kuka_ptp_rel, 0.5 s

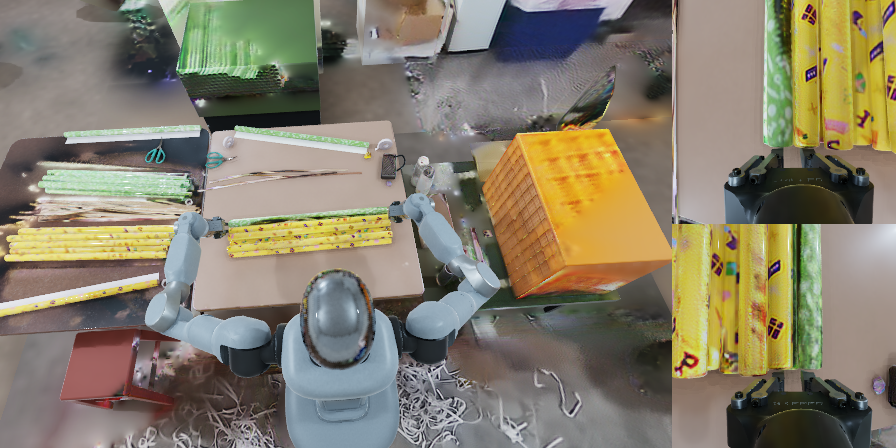R joints -26 48 -19 76 -23 -14 -56, 614 -265 22, 41 21 -89, 90 2 43, 20. L joints 35 -34 7 -65 17 -4 55, 596 456 21, 42 -18 -89, -91 -3 -42, 20. Camera -141 5 1435, 45 -2 -89, -7 -100 -1

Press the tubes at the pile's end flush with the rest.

R: PTP_REL {A1 7.83, A2 5.88, A3 -1.00, A4 -14.68, A5 0.29, A6 7.10, A7 -5.19}
R: GRIP(19.8)
L: PTP_REL {A1 -11.70, A2 -7.33, A3 3.04, A4 15.07, A5 4.68, A6 -5.37, A7 6.87}
